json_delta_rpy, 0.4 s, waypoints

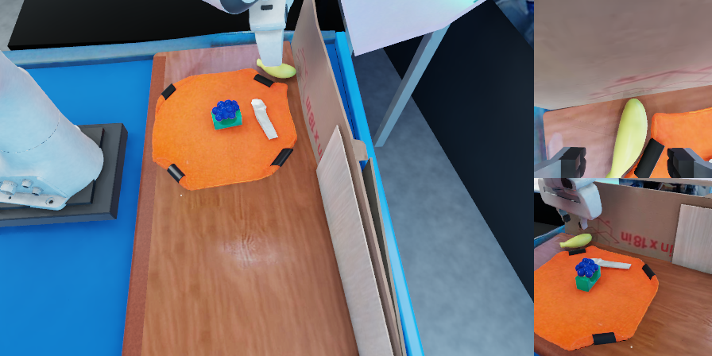R 438 232 75, 14 -2 -99, -14 -99 0, 57. Camera 367 -372 631, 4 46 -89, 100 -7 1

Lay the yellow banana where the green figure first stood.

{"arm": {"position": {"x": 2.5, "y": -7.3, "z": -46.9}, "rotation": {"roll": 0.1, "pitch": 0.2, "yaw": 0.1}, "grip": 0.75}}
